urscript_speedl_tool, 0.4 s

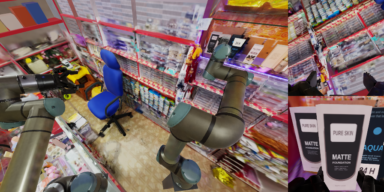R 537 397 782, 48 40 78, 86 -2 -52, 61. L -348 357 457, 68 38 63, -52 -36 78, 87. Camera 980, -2 74 67, 100 3 0

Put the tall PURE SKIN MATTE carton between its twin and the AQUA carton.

speedl(in_tool([0.010, 0.009, 0.025, -0.06, 0.00, 0.03]), a=5) # right
rq_move(79) # right
speedl(in_tool([0.000, 0.000, 0.000, 0.00, 0.00, 0.00]), a=5) # left
rq_move(1) # left
